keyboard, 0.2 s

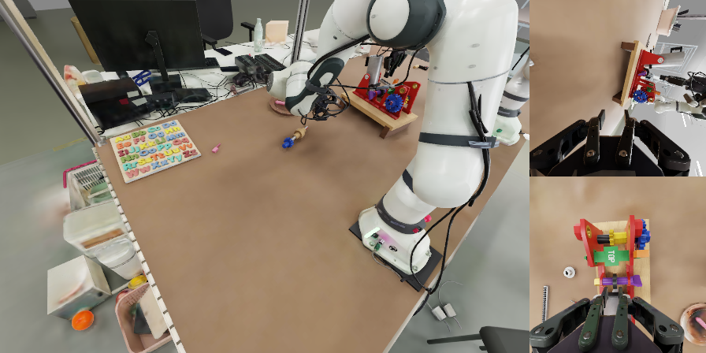R 644 450 1082, 6 100 -4, -86 3 -51, 25. L 353 524 852, 88 41 24, 29 -87 41, 44. Camera 669, 5 76 65, 100 -7 0

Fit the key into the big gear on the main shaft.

R> x1 L> a24 f1 s6 i1 e2 j3
